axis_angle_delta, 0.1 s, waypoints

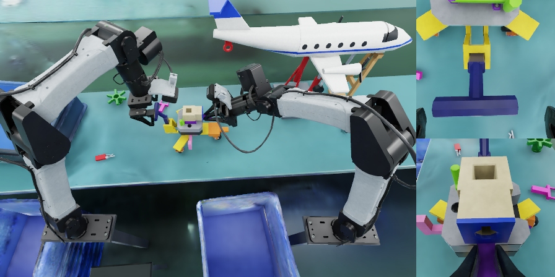R 327 6 136, 0 87 -50, 100 1 1, 14. L 319 175 179, -4 -13 -99, -100 -3 4, 96. Camera -85 -3 714, 49 1 -87, 1 -100 -1

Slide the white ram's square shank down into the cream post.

right position: -0.2 0.1 0.0; rotation: 0.14 -0.88 -0.46 0.1; gripper: 0.0
left position: 0.7 1.4 2.5; rotation: -0.34 -0.80 -0.49 2.4; gripper: 9.6
